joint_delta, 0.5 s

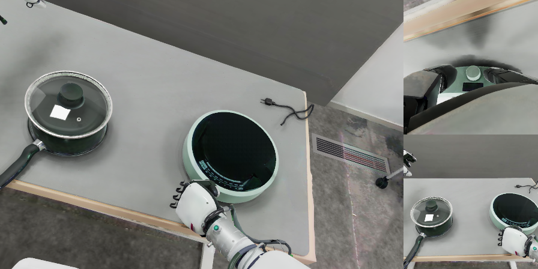R joints -58 -43 -89 129 -65 -1 30, 249 69 49, 62 -23 -75, 26 96 -8, 37, tips 4 42 158, 5 105 162, -11 70 90, -29 70 82, -48 72 76. Camera -113 212 801, 59 -7 -80, 29 -91 30

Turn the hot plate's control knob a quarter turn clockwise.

R524524474480343480666497t500500500i500500500
